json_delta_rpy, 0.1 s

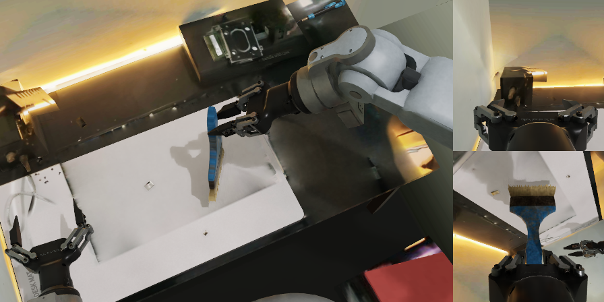R 525 -123 199, 32 71 -63, -80 56 22, 30. L 547 204 115, 96 -14 -25, -14 -99 1, 102. Camera 158 33 1090, 33 -16 -93, -44 -90 0

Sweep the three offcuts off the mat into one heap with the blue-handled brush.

{"right": {"position": {"x": 1.2, "y": 10.3, "z": -0.1}, "rotation": {"roll": 0.3, "pitch": -0.6, "yaw": 1.4}, "grip": 0.00}}
